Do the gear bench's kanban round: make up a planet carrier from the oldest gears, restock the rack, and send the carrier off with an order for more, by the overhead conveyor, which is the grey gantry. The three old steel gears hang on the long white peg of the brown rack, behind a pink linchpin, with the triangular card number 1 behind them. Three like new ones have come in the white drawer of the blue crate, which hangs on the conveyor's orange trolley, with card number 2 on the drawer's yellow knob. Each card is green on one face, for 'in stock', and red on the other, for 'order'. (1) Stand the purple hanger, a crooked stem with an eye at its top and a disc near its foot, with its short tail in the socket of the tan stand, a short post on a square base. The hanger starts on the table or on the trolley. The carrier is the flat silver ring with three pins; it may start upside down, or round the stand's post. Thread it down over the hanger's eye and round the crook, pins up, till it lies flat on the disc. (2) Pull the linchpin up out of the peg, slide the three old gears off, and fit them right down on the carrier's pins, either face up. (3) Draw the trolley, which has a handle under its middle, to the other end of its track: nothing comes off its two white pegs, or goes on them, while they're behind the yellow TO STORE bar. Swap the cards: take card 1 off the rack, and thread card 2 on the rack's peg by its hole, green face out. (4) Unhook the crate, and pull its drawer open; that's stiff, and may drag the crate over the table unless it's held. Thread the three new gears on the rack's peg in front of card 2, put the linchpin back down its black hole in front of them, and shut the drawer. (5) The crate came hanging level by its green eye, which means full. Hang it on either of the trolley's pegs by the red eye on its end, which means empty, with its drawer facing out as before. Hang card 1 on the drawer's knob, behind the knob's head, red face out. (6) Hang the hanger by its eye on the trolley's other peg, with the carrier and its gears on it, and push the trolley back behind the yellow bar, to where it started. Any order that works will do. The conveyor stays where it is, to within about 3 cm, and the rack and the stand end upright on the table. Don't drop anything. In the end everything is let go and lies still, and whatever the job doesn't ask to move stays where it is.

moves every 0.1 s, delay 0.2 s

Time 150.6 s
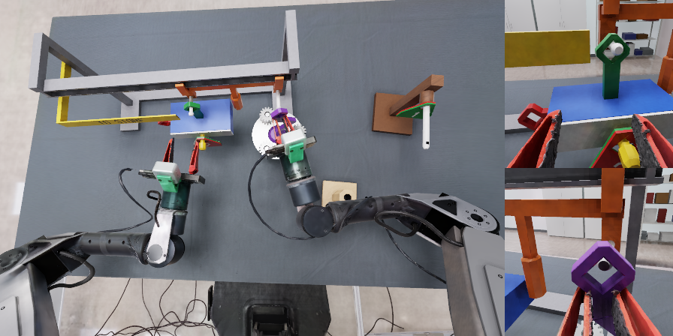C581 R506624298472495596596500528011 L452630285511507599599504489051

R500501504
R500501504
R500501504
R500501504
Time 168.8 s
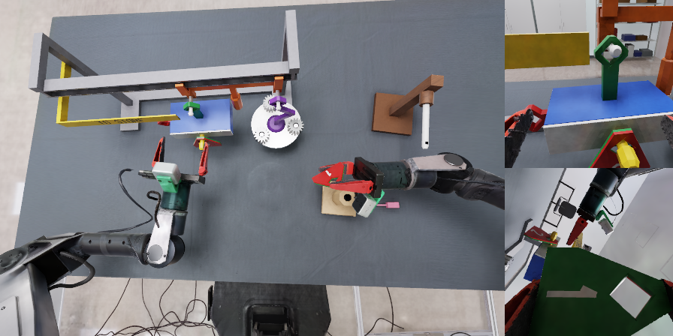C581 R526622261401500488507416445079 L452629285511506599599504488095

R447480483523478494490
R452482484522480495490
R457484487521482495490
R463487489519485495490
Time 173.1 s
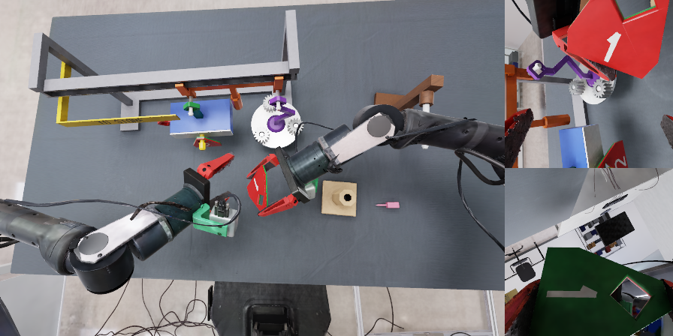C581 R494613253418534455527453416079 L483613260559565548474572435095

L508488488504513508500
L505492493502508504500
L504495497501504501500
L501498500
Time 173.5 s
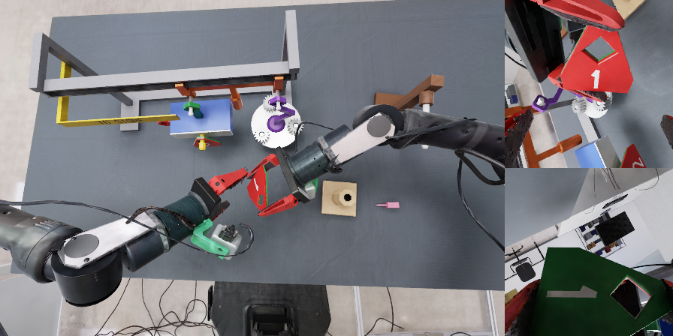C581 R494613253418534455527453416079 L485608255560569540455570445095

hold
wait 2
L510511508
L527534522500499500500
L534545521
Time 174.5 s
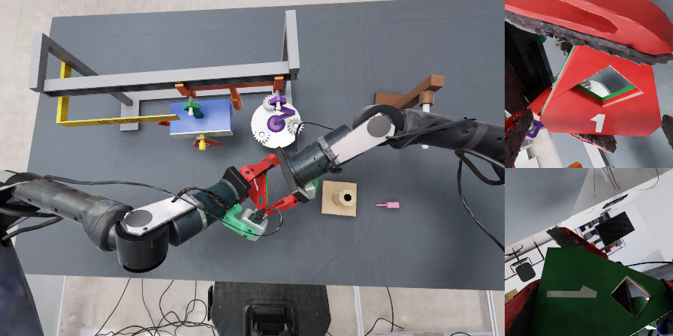C581 R494613253418534455527453416079 L495620261561569539454571446095

hold
hold
L499501500500499500461
L499500500500499500461
L500500500500500500475
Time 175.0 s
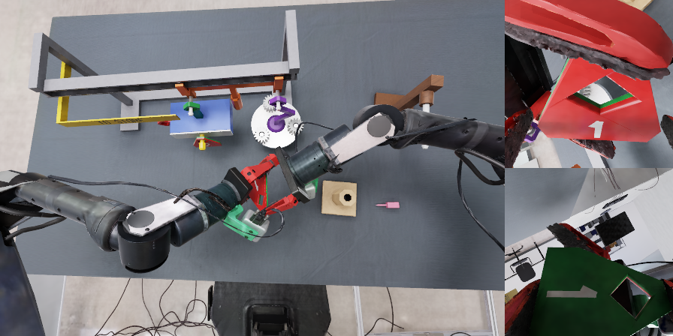C581 R494613253418534455527453416079 L496620261561569539455571446081

L500501500499500500485
L500501500499500500485
L499500500500500500485
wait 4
R500500500500500500519
R500500500500500500519
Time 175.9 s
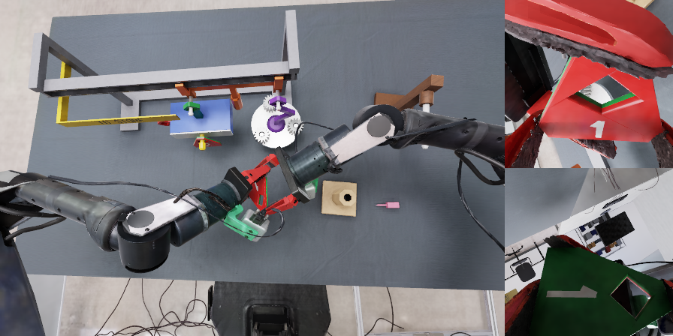C581 R494613253418534455527453416079 L496620262561569539455571446072

R500500500500500500514
hold
L502500499
hold
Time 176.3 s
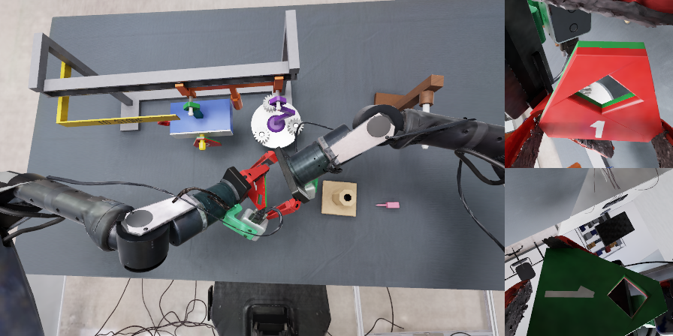C581 R494613253418534455527453416097 L495620262561569540455571445072

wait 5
L493501495497497501490
L476502484492489501490
L463502474489484501490
L465500479492487501490
L481499492497494501490
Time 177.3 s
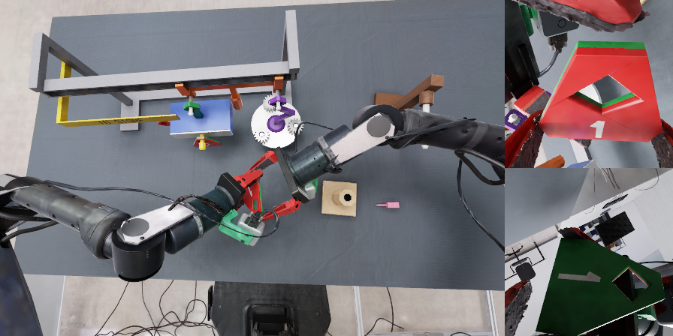C581 R494613253418534455527453416097 L488621255555574539463564433072

L493498500
L499498501
hold
hold
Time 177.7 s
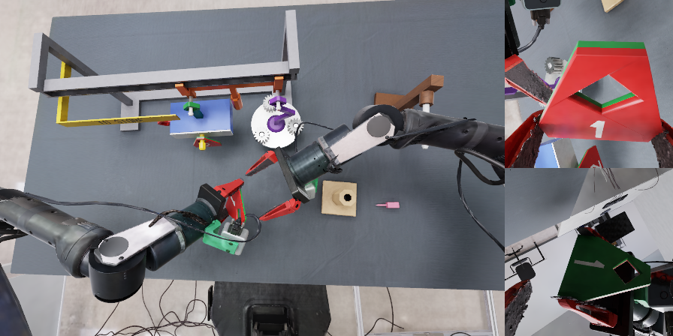C581 R494613253418534455527453416097 L483621254552575540466561429072

hold
hold
L498501501499498500490
L492508503494493500490
L485516505488487499490
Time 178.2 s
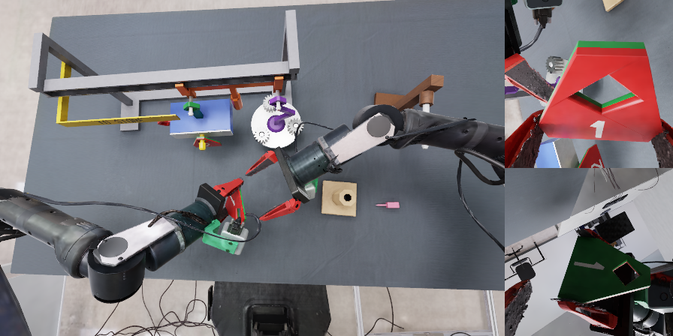C581 R494613253418534455527453416097 L483621254552575540467561428072

L477525507482480498490
L467533508477474498490
L460539506473468498490
L454543503470462498490
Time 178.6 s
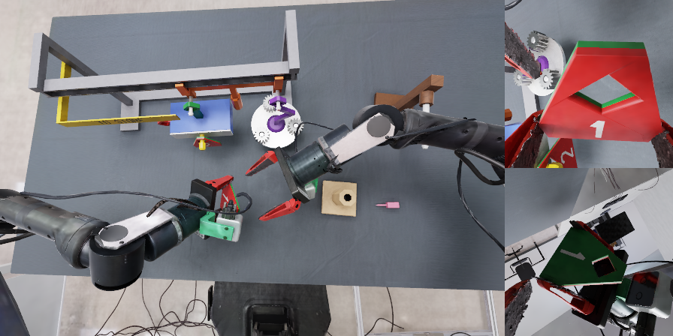C581 R494613253418534455527453416097 L475629255544583533488543410072

L449546497467458497490
L445546492466454498490
L441546487465450499490
L440544482465448499490
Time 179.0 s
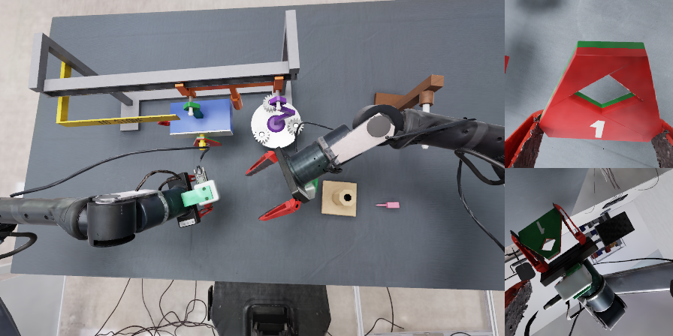C581 R494613253418534455527453416097 L457646255533593515544499410072

L439541477465446501490
L439537474466445502490
L442532472468447503490
L443527471470448504490
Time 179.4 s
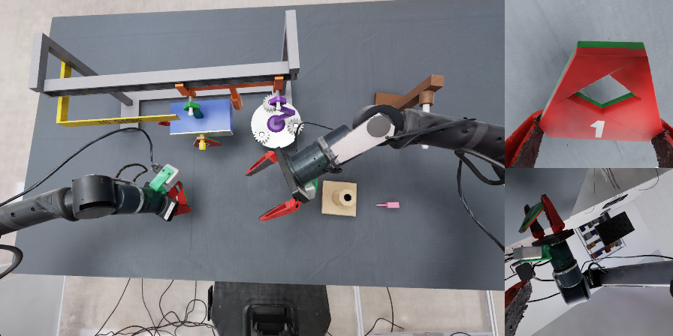C581 R494613253418534455527453416097 L435661247531595491591468474072

L446523472472450505490
L450519473475454505490
L455515475478459505490
L460512477481465505490
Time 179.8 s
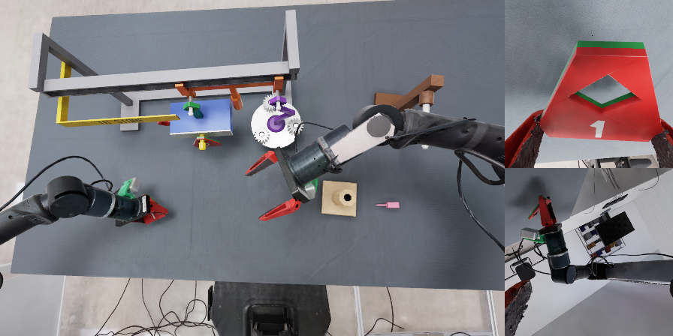C581 R494613253418534455527453416097 L416669237537590478583479551072

L467509482485471504490
L475506486489479503490
L484504491494488502490
L492503495498495501490
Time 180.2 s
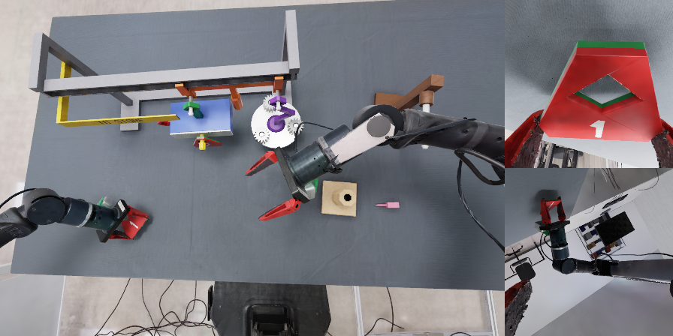C581 R494613253418534455527453416097 L403672231542587474556497583072

L497502498
L499501498
L499501499
L499501499
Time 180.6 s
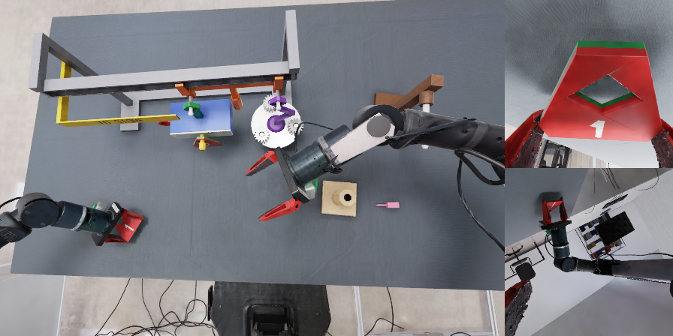C581 R494613253418534455527453416097 L401673230542587475552499585072

L499501499
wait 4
L500502500
L500503500
L500503500
L500503500
L501503500
L501503500
L501503501
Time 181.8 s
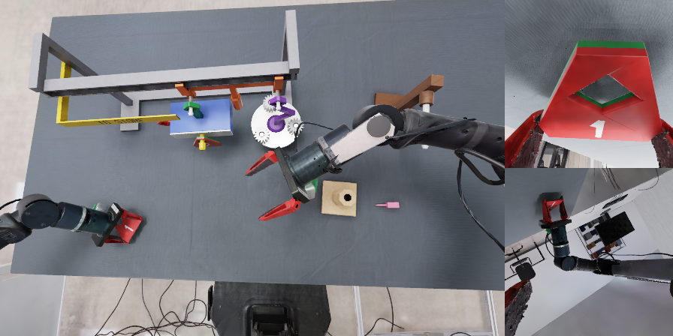C581 R494613253418534455527453416097 L401674229542587475551500586072

L500503501
L500503501
L501504501
L502504501
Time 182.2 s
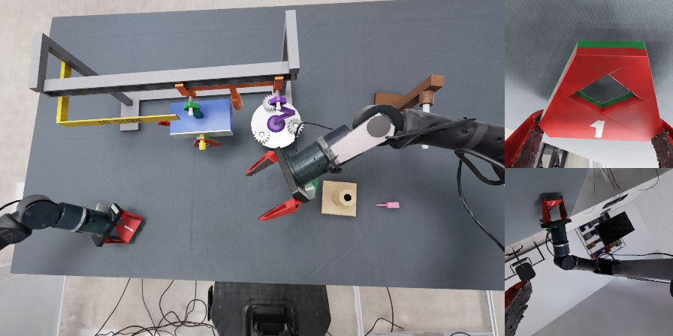C581 R494613253418534455527453416097 L400675229542587475551500586072

L503503501
L502503500
L501504501
L501504501
